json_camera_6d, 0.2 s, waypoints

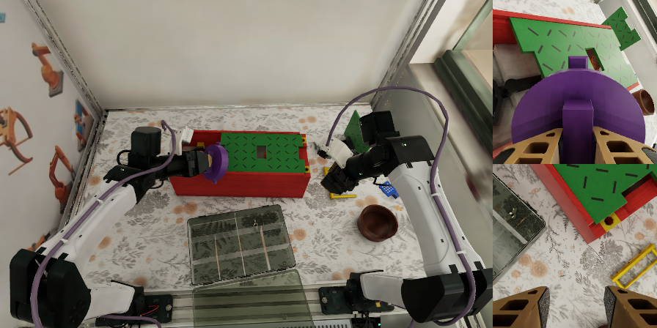R 218 34 747, -39 24 89, 60 -66 45, 39. L -111 -10 791, 74 -14 66, 67 1 -74, 18. Camera 879, 1 -54 -84
{"right": {"position": [0.218, 0.034, 0.747], "rotation": [-0.693, -0.712, -0.117, 0.604, -0.661, 0.446], "gripper": 0.039}, "left": {"position": [-0.111, -0.010, 0.791], "rotation": [-0.093, -0.991, -0.101, 0.670, 0.013, -0.742], "gripper": 0.018}}

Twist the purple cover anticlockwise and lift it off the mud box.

{"right": {"position": [0.217, 0.034, 0.747], "rotation": [-0.692, -0.712, -0.117, 0.604, -0.660, 0.447], "gripper": 0.040}, "left": {"position": [-0.098, -0.019, 0.755], "rotation": [-0.033, -0.937, -0.349, 0.534, 0.278, -0.798], "gripper": 0.000}}
